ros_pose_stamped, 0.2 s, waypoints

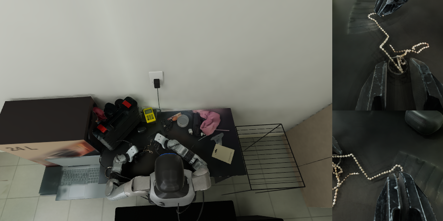R 290 97 24, 37 79 -48, 90 -43 -2, 1. L 231 166 16, 43 -80 -42, -88 -47 1, 20. Camera -84 9 1178, 46 -1 -89, -5 -100 -2
right_pose: {position: {x: 0.2899, y: 0.0971, z: 0.0238}, orientation: {x: -0.732, y: -0.455, z: -0.426, w: 0.277}}
right_gripper: {position: 0.0009}
left_pose: {position: {x: 0.2311, y: 0.1657, z: 0.0164}, orientation: {x: 0.725, y: -0.429, z: 0.461, w: 0.280}}
left_gripper: {position: 0.0201}

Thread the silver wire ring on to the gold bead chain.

right_pose: {position: {x: 0.2803, y: 0.1003, z: 0.0224}, orientation: {x: -0.733, y: -0.454, z: -0.428, w: 0.272}}
right_gripper: {position: 0.0000}
left_pose: {position: {x: 0.2312, y: 0.1657, z: 0.0167}, orientation: {x: 0.725, y: -0.428, z: 0.462, w: 0.280}}
left_gripper: {position: 0.0179}
